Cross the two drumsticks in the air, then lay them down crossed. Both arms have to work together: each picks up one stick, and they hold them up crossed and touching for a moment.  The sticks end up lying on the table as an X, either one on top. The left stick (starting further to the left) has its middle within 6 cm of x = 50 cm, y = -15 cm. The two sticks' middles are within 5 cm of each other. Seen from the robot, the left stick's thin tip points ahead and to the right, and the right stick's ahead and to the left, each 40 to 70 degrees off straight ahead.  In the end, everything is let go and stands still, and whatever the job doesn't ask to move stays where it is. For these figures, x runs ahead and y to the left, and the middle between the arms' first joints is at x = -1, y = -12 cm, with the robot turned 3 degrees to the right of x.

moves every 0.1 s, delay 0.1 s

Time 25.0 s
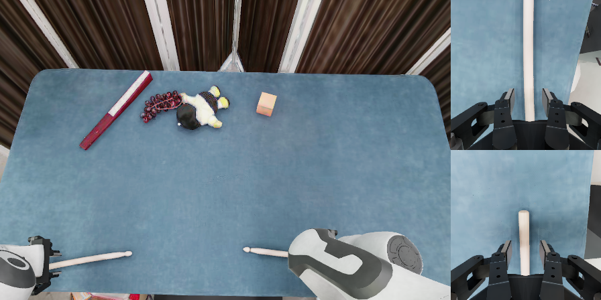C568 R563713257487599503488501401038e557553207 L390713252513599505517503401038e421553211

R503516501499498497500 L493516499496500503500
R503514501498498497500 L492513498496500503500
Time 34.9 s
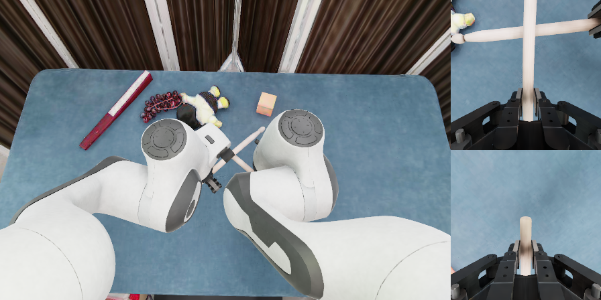C568 R523685304494600506433500425014e552554210 L489685305515598513567499426014e442554214

L497499498
L497499499
L498498499
R500501502 L498498499
R500501502
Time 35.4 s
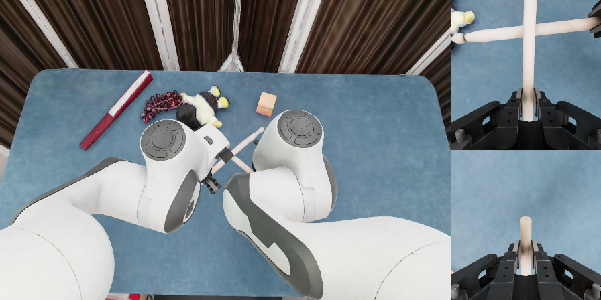C568 R523685304494600506433500425014e552554209 L488685304515598512567499426014e442554213

R500501502
R500501502 L501498500
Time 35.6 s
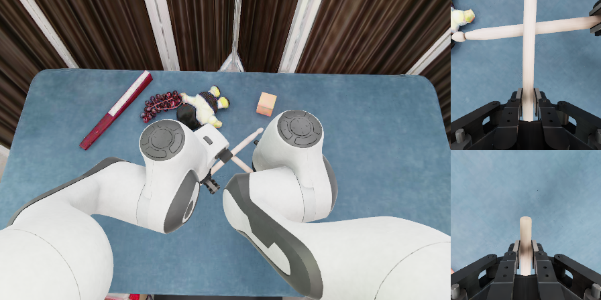C568 R523685304494600506433500425014e552554209 L488685304514598512567499426014e442554213

R500501502 L501498501
R500501502 L502498501
L502498501
L502498501
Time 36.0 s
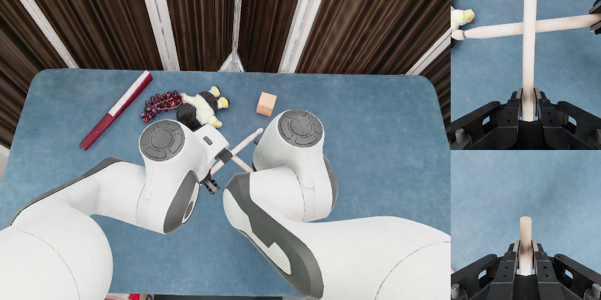C568 R523685305494600506433500426014e552554209 L488685304514598512567499426014e442553213

L502499501
R499502500
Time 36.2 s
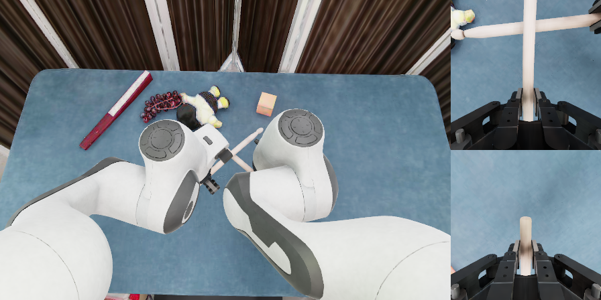C568 R523685305494600506434500425014e552554210 L488685304514598512567499426014e442553213

R500502500
R500502500
R500502500 L501501501
R500502500 L501502501
R499502500 L501503501
R500502500 L501503501
R499502500 L501503501
R499502500 L501503501
R500502500 L501504501
R500502500 L501504501
R499502500 L501504501
L501504501
R499511501 L501513501500500501490
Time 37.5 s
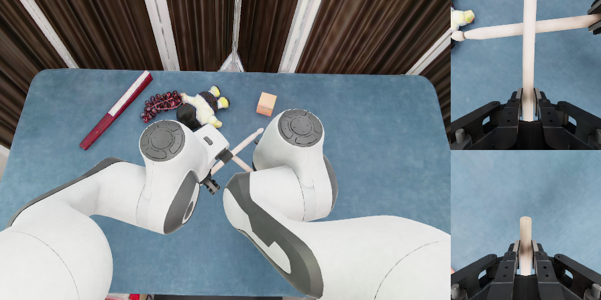C568 R523685305494600506434500425014e552554210 L488685304514598513567500426014e442553213

R499520501 L501523502
R499533502 L501535502498500502490
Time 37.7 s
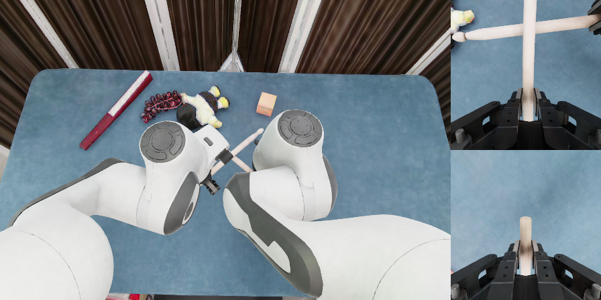C568 R523688304494600505433499425014e551555212 L488687304514598513567500425014e442554215

R499544503 L501545502497500503490
R500546503 L502545502497499503490
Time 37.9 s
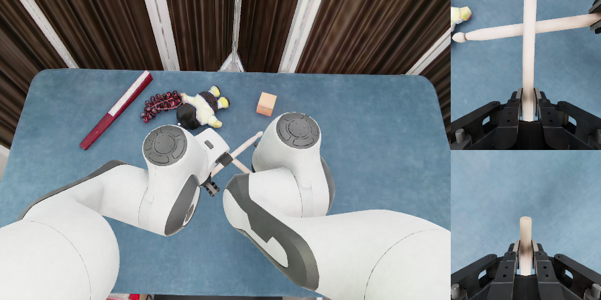C568 R523692304493600504433499425014e551556215 L488692304513598512566501425014e443555218

R501546503501500499490 L503545504497499502490
R502542503 L503541506497498502490
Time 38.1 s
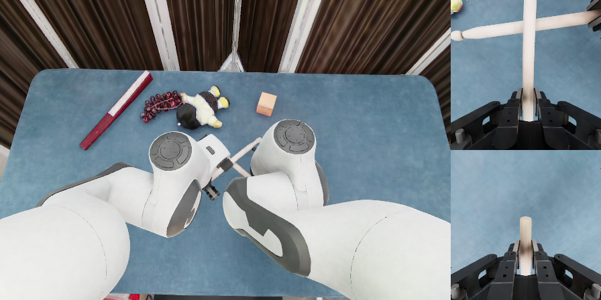C568 R522699304493600504433498425014e551558221 L488699302511599511566500425014e445557223

R502535504 L503535508498498502490
R500528506 L503529510498498502490
